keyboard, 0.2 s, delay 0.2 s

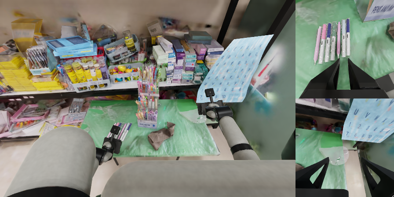R 353 611 527, 15 65 74, 98 -22 -1, 89. L -195 752 370, 18 77 61, 95 2 -31, 22. Base. Camera 781, -1 71 70, 100 2 0

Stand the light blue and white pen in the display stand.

R> x1
